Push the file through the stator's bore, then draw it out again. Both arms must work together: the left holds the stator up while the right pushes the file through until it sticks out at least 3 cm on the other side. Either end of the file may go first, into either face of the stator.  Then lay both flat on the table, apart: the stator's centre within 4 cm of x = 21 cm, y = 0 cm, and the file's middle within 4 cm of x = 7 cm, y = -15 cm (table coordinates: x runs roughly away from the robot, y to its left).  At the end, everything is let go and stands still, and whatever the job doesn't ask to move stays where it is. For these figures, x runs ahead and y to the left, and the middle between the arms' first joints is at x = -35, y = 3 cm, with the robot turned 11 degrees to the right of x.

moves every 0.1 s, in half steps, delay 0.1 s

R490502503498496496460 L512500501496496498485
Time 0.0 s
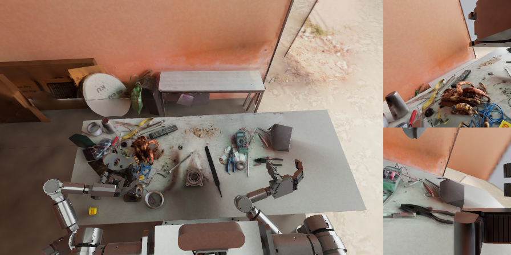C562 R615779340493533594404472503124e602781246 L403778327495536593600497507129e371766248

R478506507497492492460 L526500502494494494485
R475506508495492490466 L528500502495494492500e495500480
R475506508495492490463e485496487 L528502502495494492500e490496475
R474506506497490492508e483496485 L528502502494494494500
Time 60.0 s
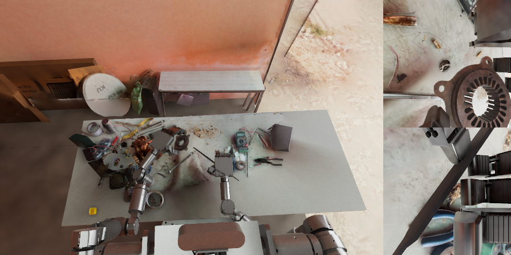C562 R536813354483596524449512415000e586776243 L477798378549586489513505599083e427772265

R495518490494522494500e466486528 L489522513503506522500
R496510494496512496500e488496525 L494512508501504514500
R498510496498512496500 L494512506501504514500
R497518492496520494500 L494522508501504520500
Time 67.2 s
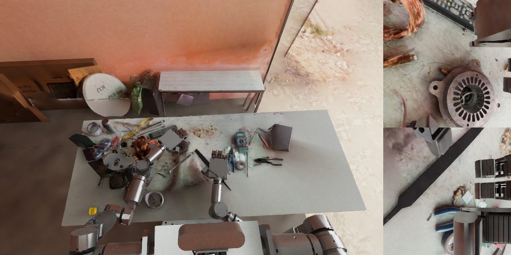C562 R531804348492598520441512420043e581775245 L475812382499599490523510597112e421767275

L500476500
L498474502
L498474500
L498474500
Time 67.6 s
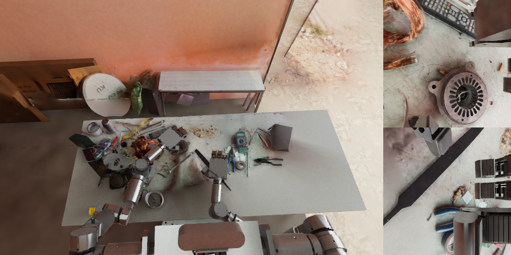C562 R531804348492598520441512420043e581775245 L475808382499599489523511597112e418767276

L498474502
L498478502
L498488502
hold
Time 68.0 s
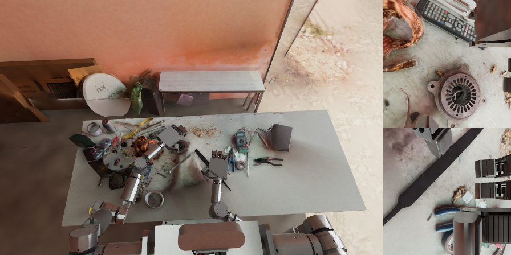C562 R531804348492598520441512420043e581775245 L474803382499599490523510597112e415766277

hold
hold
hold
hold
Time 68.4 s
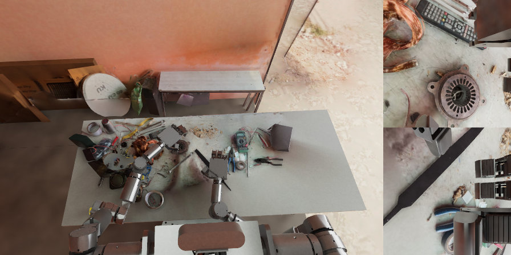C562 R531804348492598520441512420043e581775245 L474802382499599490523510597112e415766277

hold
hold
hold
hold
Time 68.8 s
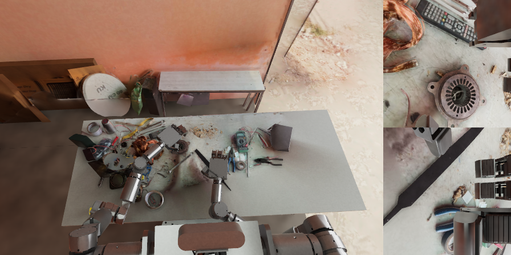C562 R531804348492598520441512420043e581775245 L474802382498599490523510597112e415766277

hold
hold
hold
hold
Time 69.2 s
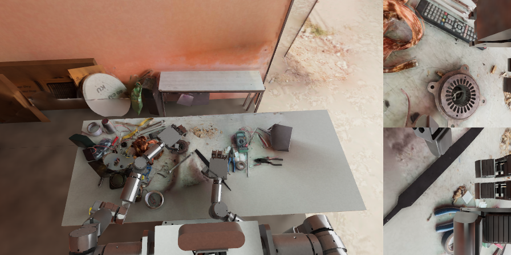C562 R531804348492598520441512420043e581775245 L474802382498599490523510597112e415766277

done
